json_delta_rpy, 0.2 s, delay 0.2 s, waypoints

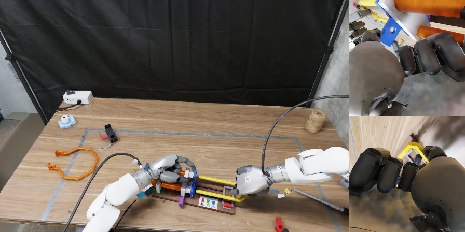R 409 -193 56, 49 -11 -86, -21 -98 1, 10, tips -66 -153 227, -65 -169 227, -31 -138 134, -12 -143 127, 7 -146 125. L 442 -6 105, -19 -85 -49, 98 -17 -7, 28, tips -52 152 219, -53 191 221, -18 147 127, 0 152 117, 17 159 112. Camera -65 50 836, 75 2 -66, 4 -100 1

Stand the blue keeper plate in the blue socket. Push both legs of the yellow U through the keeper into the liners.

{"right": {"position": {"x": -0.1, "y": 14.3, "z": 1.4}, "rotation": {"roll": 0.1, "pitch": 0.0, "yaw": 0.2}, "grip": 0.00, "thumb": {"thumb_x": -0.1, "thumb_y": 0.2, "thumb_z": 0.1}, "index": {"index_x": 0.0, "index_y": -0.1, "index_z": 0.0}}, "left": {"position": {"x": 0.0, "y": 0.2, "z": 0.0}, "rotation": {"roll": 0.2, "pitch": 0.2, "yaw": 0.1}, "grip": 0.12, "thumb": {"thumb_x": -0.2, "thumb_y": -0.4, "thumb_z": 0.1}, "index": {"index_x": 0.0, "index_y": 0.1, "index_z": 0.0}, "ring": {"ring_x": 0.0, "ring_y": 0.1, "ring_z": -0.1}}}
